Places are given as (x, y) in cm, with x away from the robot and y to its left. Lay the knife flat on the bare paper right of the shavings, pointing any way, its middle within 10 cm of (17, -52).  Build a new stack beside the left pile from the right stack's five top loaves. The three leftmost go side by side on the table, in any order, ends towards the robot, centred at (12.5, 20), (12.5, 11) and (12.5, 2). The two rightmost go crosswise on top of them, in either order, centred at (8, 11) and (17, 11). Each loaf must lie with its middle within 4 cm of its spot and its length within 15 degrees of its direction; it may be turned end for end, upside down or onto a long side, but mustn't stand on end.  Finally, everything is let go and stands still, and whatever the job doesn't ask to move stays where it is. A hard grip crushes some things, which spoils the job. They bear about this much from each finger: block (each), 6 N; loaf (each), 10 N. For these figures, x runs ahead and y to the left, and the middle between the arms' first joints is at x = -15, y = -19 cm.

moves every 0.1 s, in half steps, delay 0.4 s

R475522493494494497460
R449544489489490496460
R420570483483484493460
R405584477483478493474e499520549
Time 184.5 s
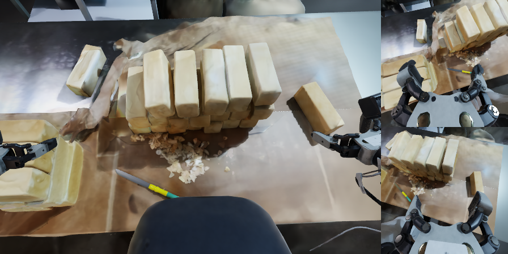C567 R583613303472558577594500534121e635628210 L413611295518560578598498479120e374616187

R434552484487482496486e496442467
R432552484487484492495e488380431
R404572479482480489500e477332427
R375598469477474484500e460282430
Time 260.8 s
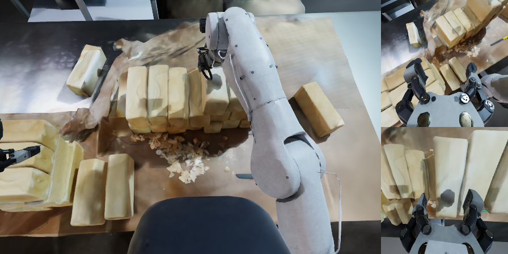C567 R520649369496594534600501510093e548603276 L405615294537562570589500454098e385597175

R497514508
R496528513502498498500
R492540511
R493540507
R491536504501500496500
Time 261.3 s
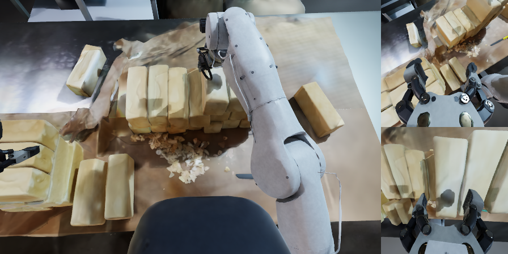C567 R521649370495594535600501509093e548604276 L405615294537561570589500453098e385598175

R489532504501500494500
R488528500499498492500
R489528502499498492500
R488532500499498492500
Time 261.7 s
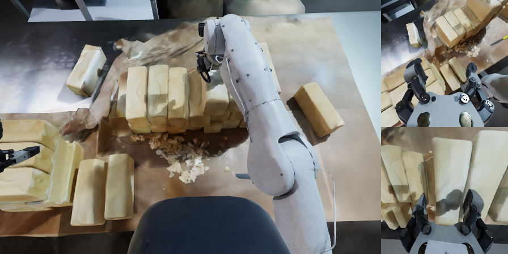C567 R519657372497593536600499510093e546608277 L405615294537561570588500453098e385598175

R486534499497498493500
R485524495e479538504
R488512498
R494506497e500494498
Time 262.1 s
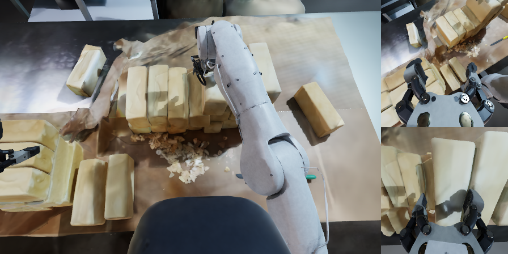C567 R519660374502593537599494509095e544612278 L405615294537561570588500453098e385598175

R494504497e502490498
R494504497e502488498
R492504497e504486499
R496502497
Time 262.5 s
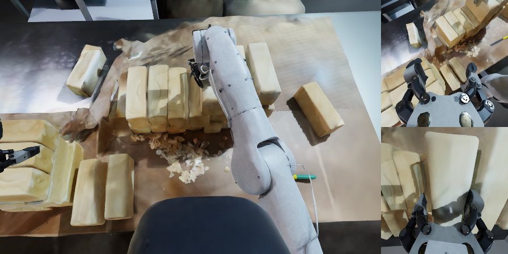C567 R518663374503593536599493510095e541617278 L405615294537561570588500453098e385598175

Re504492499
Re504488499
Re504488499
Re504488499
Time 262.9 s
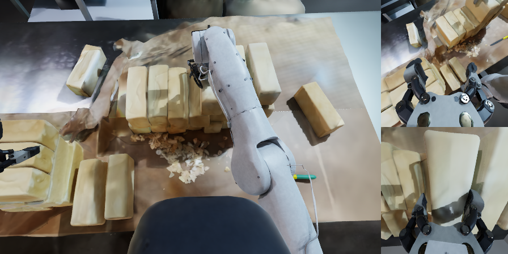C567 R517663373503593536599493510095e541617278 L405615294537561570588500453098e385598175

R498500500500500500495
R498500500500500500495
R500500500500500500493
R500500500500500500493
R500500500500500500493
R500500500500500500493
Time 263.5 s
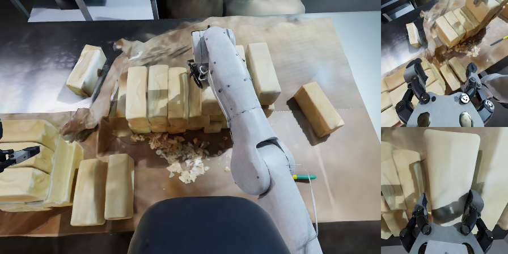C567 R517663373503593536599493511091e541618278 L405615294537561570588500453098e385598175

R500500500500500500493
R500500500500500500493
R500500500500500500493
R500500500500500500495
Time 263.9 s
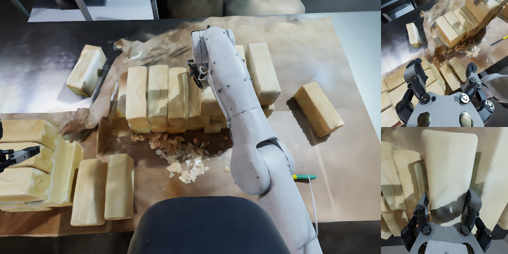C567 R517663373503593536599493511085e540618278 L405615294537561570588500453098e385598175

R500500500500500500506
hold
hold
hold
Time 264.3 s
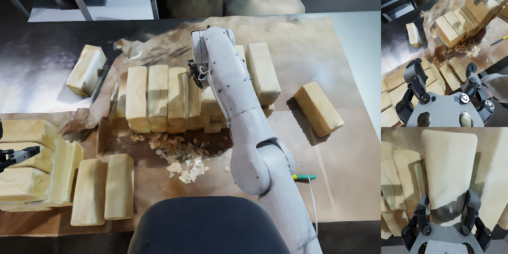C567 R517663373503593536599493511083e540618278 L405615294537561570588500453098e385598175

hold
R500496500
R500492500
R500484498
R501476496
R503468492
R504460491
R505472495
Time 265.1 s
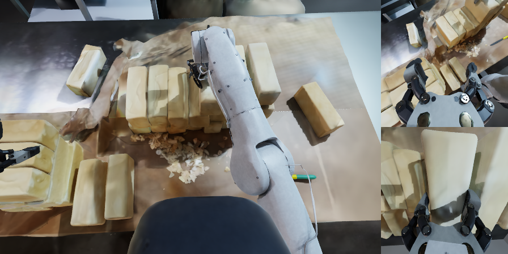C567 R517663372503594535599493511083e540617278 L405615294537561570588500453098e385598175

R508482501e522450490
R508486501
R505488505
R505488505
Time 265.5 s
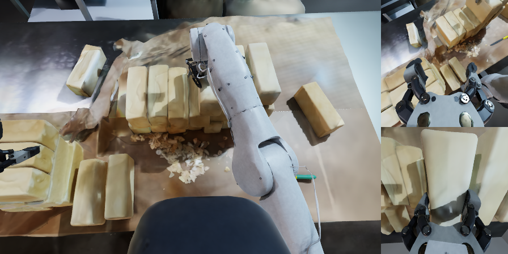C567 R516659370503594535599493511083e541613277 L405615294537561570588500453098e385598175

R506490503
R504492503
R504494503
hold
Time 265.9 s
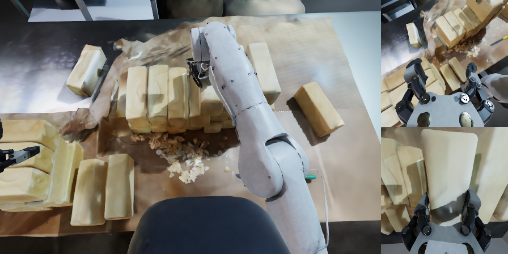C567 R517658370503594535599493511083e543609276 L405615294537561570588500453098e385598175

hold
hold
hold
hold
